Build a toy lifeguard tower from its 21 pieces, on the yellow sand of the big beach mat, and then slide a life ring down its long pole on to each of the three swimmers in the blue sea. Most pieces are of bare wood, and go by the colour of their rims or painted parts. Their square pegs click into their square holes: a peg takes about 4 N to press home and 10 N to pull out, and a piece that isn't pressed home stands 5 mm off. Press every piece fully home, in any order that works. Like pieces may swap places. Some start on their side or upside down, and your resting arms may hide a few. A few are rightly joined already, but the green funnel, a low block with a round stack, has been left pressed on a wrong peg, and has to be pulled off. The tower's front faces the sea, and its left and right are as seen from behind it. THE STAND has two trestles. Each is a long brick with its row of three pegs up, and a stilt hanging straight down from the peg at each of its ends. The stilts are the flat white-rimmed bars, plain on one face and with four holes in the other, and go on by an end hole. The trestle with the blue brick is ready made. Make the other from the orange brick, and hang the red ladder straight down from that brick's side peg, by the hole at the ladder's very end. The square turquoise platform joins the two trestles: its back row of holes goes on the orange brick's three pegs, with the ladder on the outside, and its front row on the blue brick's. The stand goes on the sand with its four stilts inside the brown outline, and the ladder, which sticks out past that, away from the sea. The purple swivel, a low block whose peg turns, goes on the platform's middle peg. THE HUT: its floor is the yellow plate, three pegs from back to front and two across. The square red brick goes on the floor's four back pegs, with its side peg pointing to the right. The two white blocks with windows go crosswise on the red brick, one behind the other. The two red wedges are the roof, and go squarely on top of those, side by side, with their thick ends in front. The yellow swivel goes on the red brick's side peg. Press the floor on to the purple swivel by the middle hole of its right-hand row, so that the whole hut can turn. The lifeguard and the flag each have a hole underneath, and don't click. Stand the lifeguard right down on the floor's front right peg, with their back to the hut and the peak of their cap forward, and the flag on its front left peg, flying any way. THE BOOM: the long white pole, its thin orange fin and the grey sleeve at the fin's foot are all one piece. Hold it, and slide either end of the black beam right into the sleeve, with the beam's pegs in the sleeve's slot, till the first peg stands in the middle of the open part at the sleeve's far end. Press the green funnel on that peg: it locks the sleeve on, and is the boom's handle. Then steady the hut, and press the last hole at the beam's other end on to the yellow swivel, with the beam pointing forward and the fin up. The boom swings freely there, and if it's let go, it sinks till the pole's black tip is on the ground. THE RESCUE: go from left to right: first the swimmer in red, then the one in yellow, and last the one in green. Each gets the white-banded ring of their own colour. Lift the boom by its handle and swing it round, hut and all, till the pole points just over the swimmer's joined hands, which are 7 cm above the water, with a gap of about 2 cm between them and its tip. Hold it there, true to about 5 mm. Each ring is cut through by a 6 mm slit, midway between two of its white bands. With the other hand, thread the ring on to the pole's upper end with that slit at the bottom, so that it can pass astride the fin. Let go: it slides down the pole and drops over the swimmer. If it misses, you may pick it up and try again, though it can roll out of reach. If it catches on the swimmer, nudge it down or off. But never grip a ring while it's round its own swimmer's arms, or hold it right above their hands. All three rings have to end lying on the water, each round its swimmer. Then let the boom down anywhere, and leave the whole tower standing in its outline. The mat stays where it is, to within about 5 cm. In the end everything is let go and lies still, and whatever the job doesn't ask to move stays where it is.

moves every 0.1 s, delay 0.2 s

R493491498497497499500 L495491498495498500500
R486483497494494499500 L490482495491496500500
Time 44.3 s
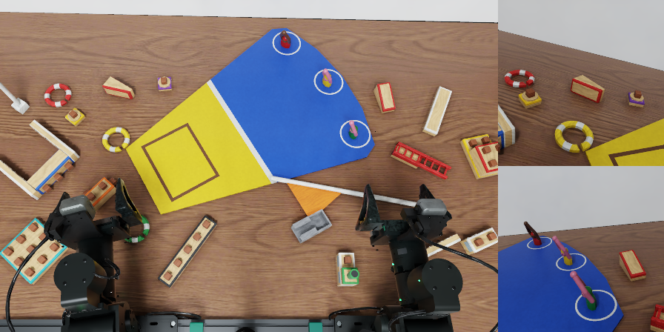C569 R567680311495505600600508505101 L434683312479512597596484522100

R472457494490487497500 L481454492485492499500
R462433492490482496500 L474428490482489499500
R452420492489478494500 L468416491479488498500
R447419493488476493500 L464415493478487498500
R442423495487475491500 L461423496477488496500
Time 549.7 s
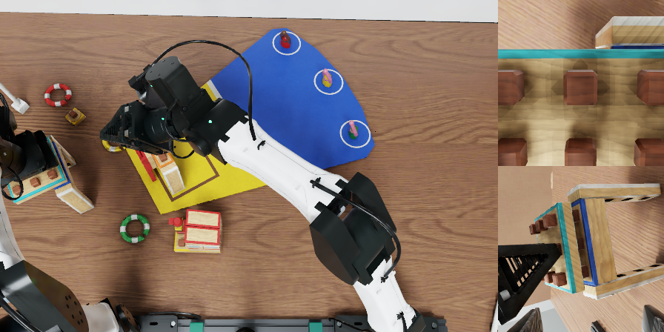C569 R440676330412547501547588511049 L403686320487596524588501547077

L501485500504500503490
L501486501504500503490
L501486500504500503490
L501486500504500503490
L501486500504500503490
L501486500504500503490
L501486500504500503490
L500488500504500502490
L500492500
L500496501
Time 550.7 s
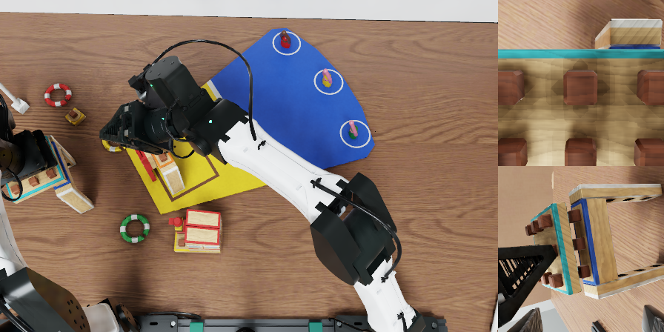C569 R440676330412547501547588511049 L404684320485595526588501547077

L500498501
L500498501
L501498501
L501498502
L501498501
L500498501
L500498501
L500498501
L501498501
L501498502
L501498501
L500498501
L500498501
L500501502
L500504502501500499490
L500505502
L501504502
L501505501
L501505501
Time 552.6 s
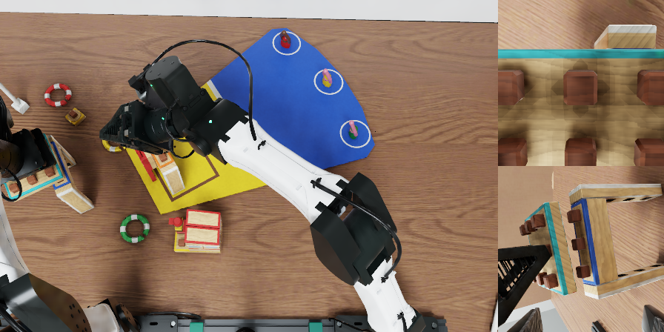C569 R440676330412547501547588511049 L403682320484595528588501547077

L501505501
L501505501
L501505501
L501505501
L501505500
L501505499
L501505498
L501505498
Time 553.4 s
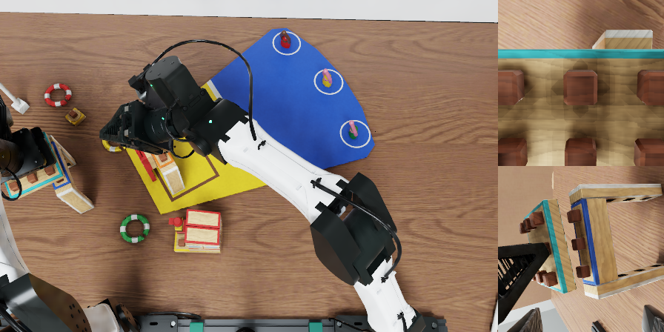C569 R440676330412547501547588511049 L403682321485594529588500547077

L501506498
L501506498
L501506498
L501506498
L501506498
L501505498
L501504498
L501504498
L501504498
L501504498
L501504498
L501504498
L500503499
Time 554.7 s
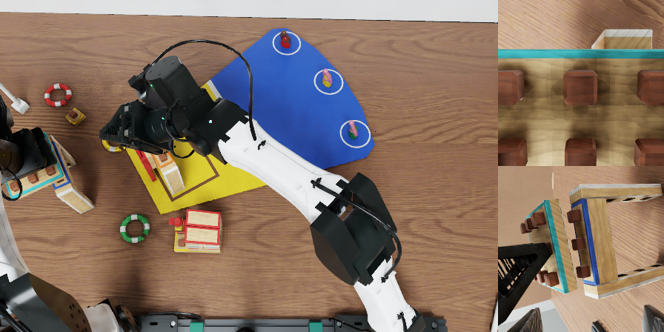C569 R440676330412547501547588511049 L404683321485595529588500547077

L500502499
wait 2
L499502499
L499503498500499500490
L499503498
L499501499
L498499499
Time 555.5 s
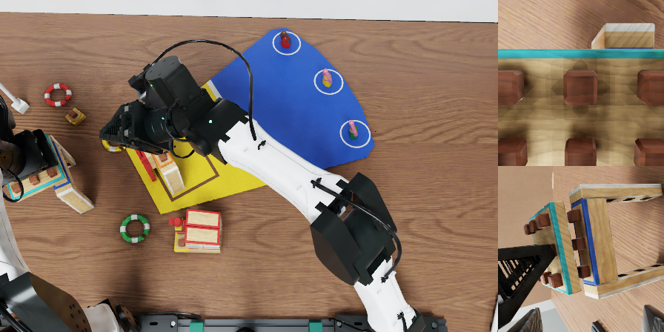C569 R440676330412547501547588511049 L404684320486595528588500547077

L498498500
L498499500
L498499500
L498498500
L499499499
L498499499
L499499499
L498498500
L498498500
L498498500
L498498500
L498498500
L498498500
L499498500
L499498500
hold
hold
L499498500
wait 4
L500499501499500501490
L500500503498500502490
L500500503
L500500502
L500500502
L500500502
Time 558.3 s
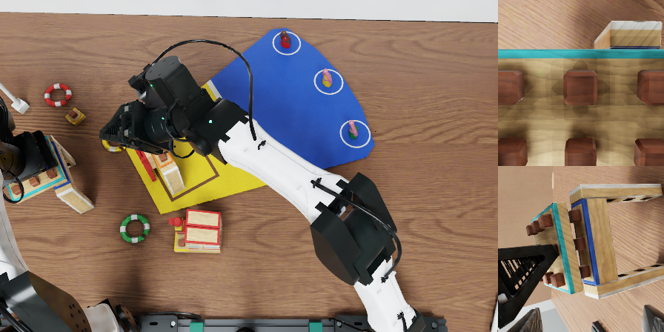C569 R440676330412547501547588511049 L404685320485595527588500548077

L500500503
L500500503
L500500503
L500500503
L500500503
L500500503
L500500502
L499500502
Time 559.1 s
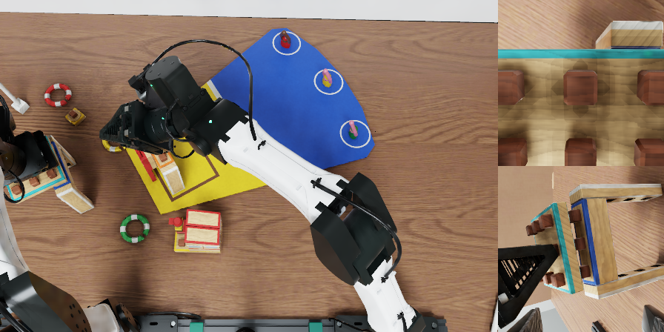C569 R440676330412547501547588511049 L404685320484595527588501548077

hold
hold
hold
hold
hold
hold
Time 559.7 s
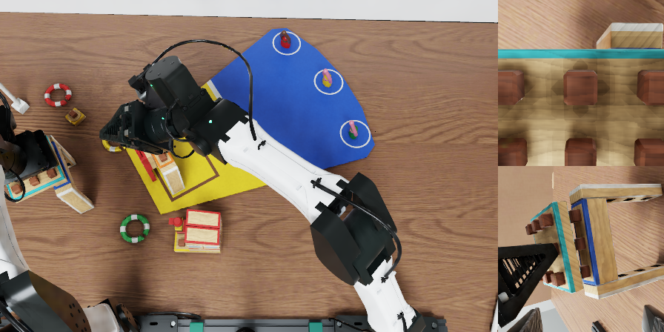C569 R440676330412547501547588511049 L403685320484595527588502548077

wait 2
L501501500499500499490
L501502500
L501502500
L501502499
hold
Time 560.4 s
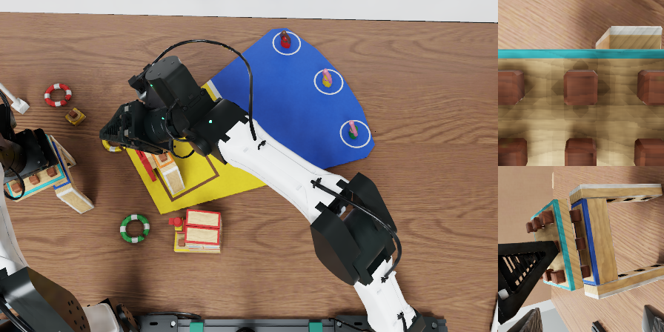C569 R440676330412547501547588511049 L403685321484595526588502548077

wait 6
L501501499
L502501498
L501501498
L501501498
L502501498
L501501498
L501502498
L501501498
L501501498
L502501498
L501502498
L501502498
L502502498
L502501498
L501501498
L501501498
L502501498
L501501498
L501502498
L501501498
L501501498
L501501498
L501501498
L501502498
L501501498
L501502498
L501502498
L502502498
L502502498
L502502498
L502502498
L502502498
L502501498
hold
hold
hold
L500502500500500499490
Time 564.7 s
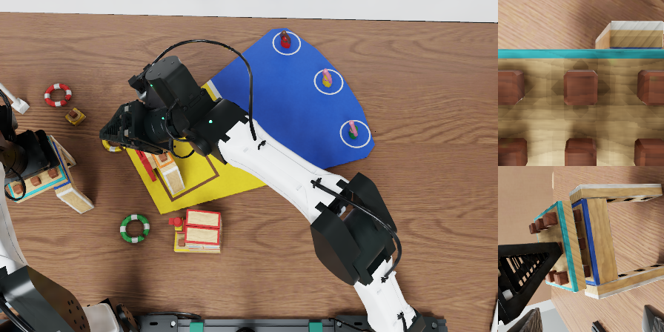C569 R440676330412547501547588511049 L404686320485596525588501548077

L499505500499500499490
L499508500498500498490
L499510500497500498490
L500522495492500497490
L501533489487500496490
L503543483483500494490
L505551477479501493490
L505545478481501494490
L504542479483501495490
L504541480483501495490
L504540480483501495490
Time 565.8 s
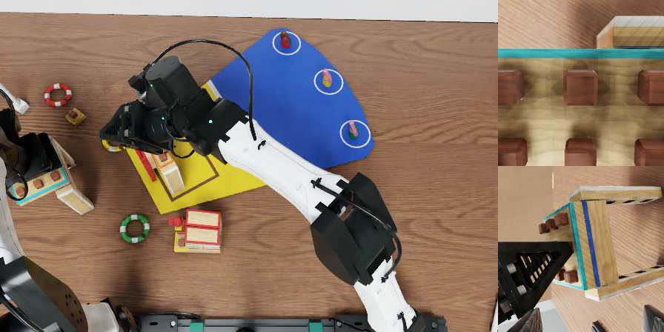C569 R440676330412547501547588511049 L404689320486597522588502548077

L502529487488501497490
L500518494493500498490
L501521492492500498490
L502521491492500497490
L502522491492501497490
L502522491492501497490
L502522491492501497490
L502521491492500497490
L502522491492500497490
L502521491492500497490
R500494494507497501500 L501515493494500498490
R501489487514495502500 L500508496497500499490
R503490484529492501500 L501499497
R504489484542489501500 L501489498499500499490
R504492482552486499500 L499477499
R506498483558486496500 L497467503501501502490
R510502485560486493500 L492450509507504509490
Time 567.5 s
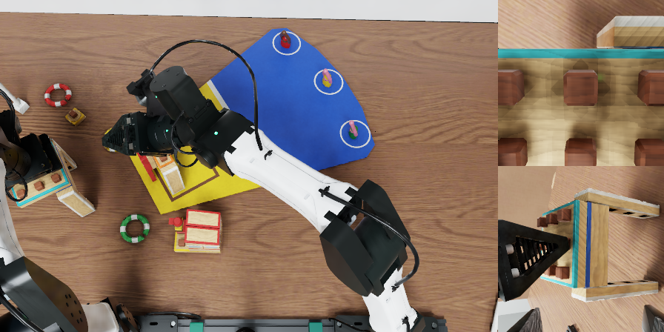C569 R442675327411545506544582537049 L405688318488597519588502548077

R513503486562487492500 L491439512512506514490
R516502488563487490500 L493422509516510522490
R519502488563488488500 L495405506521513529490
R521502487562488485500 L498395498523513533490
R523502487562489484500 L501394491522512535490
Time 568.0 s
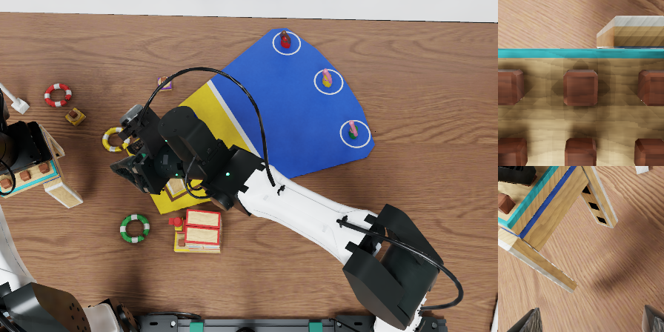C569 R447676320412542522537531588049 L405671319479594528590507544077

R525502488562490482500 L508408495521508527490
R528503488561491480500 L514422500521505519490
R531505488560492477500 L526455525520500500490
R534505488560493476500 L537480547519497484490
R537505488560495474500 L551495559518493469490
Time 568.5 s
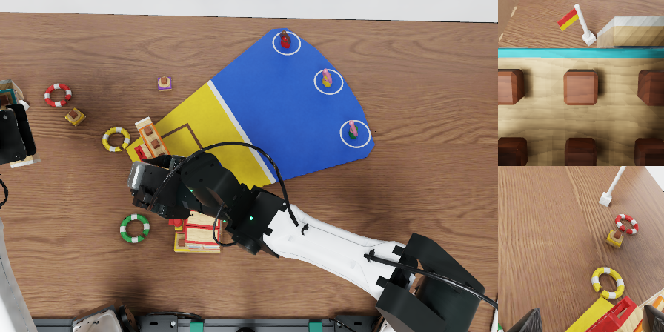C569 R457678314415537539521456588049 L410638319459571558591523536077

R539507489559496472500 L559502561517490461490
R539511491554498470500 L569501554515488457490
R538515494549499469500 L575497548513487455490
R527512499537501475500 L573503539507487459490
R517507503526501481500 L569512532501487464490
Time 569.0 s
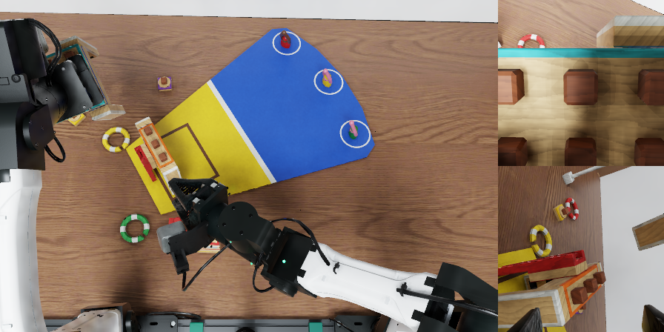C569 R471679308422529555492408538049 L435641338484574565590485540077

R508503503515501489500 L553538515489491480490
R504500500509501494500 L540558503481495493490
R502500499505501497500 L525571490476500506490
R501500498503501498500 L515579483473504514490
R500501497 L508563489479504515490
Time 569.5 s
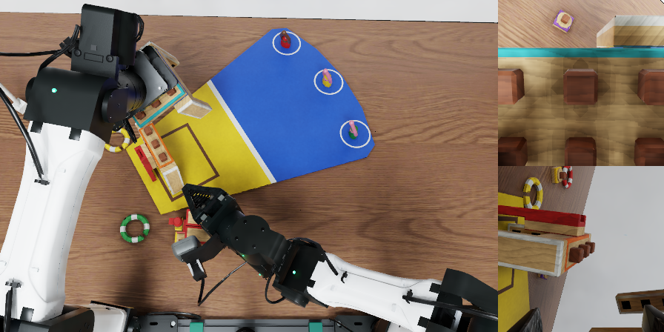C569 R477681309427529562474404513049 L462655343502585553580467551077

R500501497 L504546497485504514490
R500501497 L499529504491502510490
R500501497 L496522506493501507490
R500501497 L495514505496500505490
R500501497 L496508504498500504490
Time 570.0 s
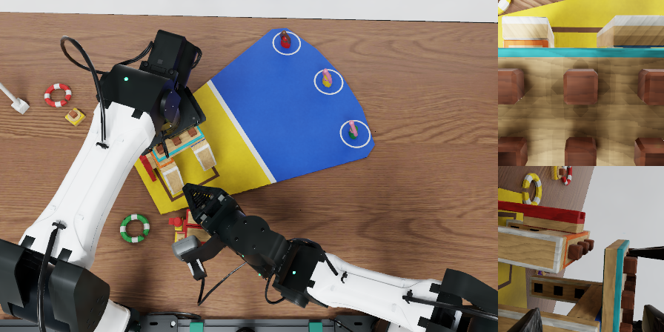C569 R477681309428529563473405512049 L466678338491595529586492551077

R500501498 L496504503499500503490
L496504503499500503490
L496504503499501503490
L497504503
L497504503
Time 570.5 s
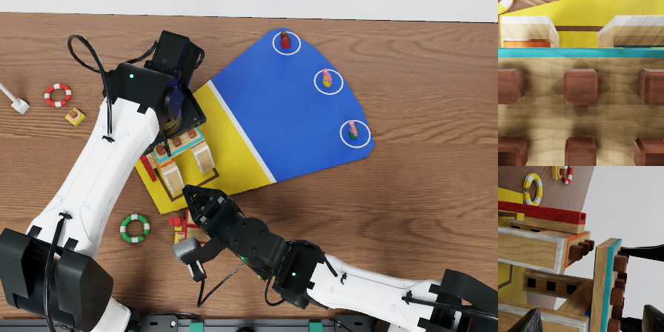C569 R477681309428529564472405512049 L466680338490596527586494551077

L496504503
L496504502
L497504503
L497504503
L497504503
L497504503
L497503503
L497503502
L498501502
L498500502
L498500502
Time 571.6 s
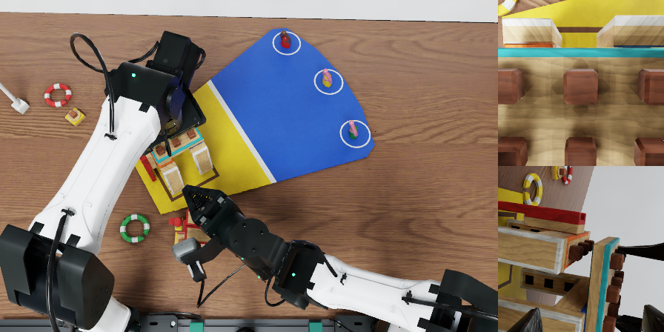C569 R477681308428529564472405512049 L466681338488596527586496551077

L499500502
hold
L499500502
L499500501
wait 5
L499503502
L498507502499500501490
L498506501
L498505501
L499503501
L499502501
